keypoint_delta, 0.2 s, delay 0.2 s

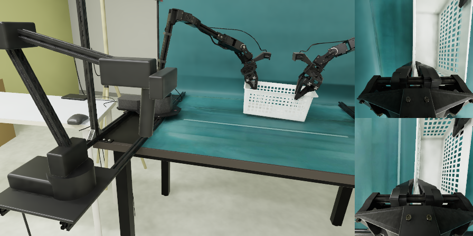R 508 271 1022, -48 87 11, 23 0 97, 6. L 384 284 1192, 43 90 -9, -25 3 -97, 2. Camera 398, 0 35 94, 100 -1 0

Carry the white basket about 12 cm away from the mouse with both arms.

R502513498503501502500502490 L502513492500500498497502489
